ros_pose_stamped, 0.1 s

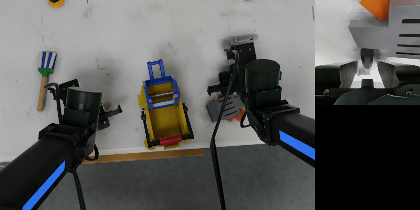R 528 -168 14, 70 9 -71, -16 99 -4, 37. L 416 202 16, 39 14 -91, -33 94 0, 27. Camera 261 33 759, 24 -1 -97, -2 -100 0
right_pose: {position: {x: 0.5276, y: -0.1678, z: 0.0139}, orientation: {x: -0.081, y: 0.922, z: 0.014, w: 0.379}}
right_gripper: {position: 0.0370}
left_pose: {position: {x: 0.4161, y: 0.2015, z: 0.0156}, orientation: {x: -0.163, y: 0.963, z: 0.035, w: 0.210}}
left_gripper: {position: 0.0265}

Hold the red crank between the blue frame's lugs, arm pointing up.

right_pose: {position: {x: 0.5276, y: -0.1674, z: 0.0139}, orientation: {x: -0.081, y: 0.922, z: 0.015, w: 0.379}}
right_gripper: {position: 0.0363}
left_pose: {position: {x: 0.4162, y: 0.2015, z: 0.0156}, orientation: {x: -0.163, y: 0.963, z: 0.035, w: 0.211}}
left_gripper: {position: 0.0272}
